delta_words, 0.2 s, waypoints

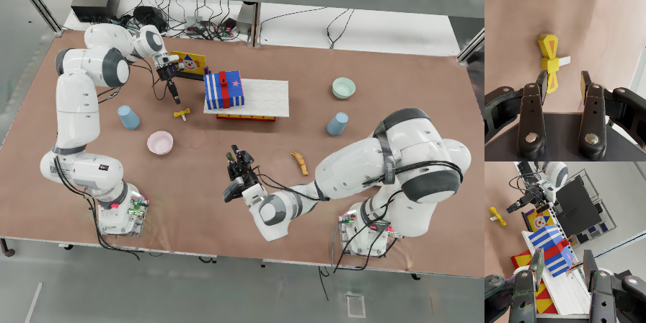R -21 910 441, -44 1 90, 45 -86 23, 40. L -302 1125 816, 33 64 -70, 26 -77 -58, 36. Camera 1190, 2 92 40, 100 -2 0

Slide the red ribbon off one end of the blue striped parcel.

R right 0 open 1 L right 2 up 48 away 24 tipaway 3 cw 4 tipright 2 close 1
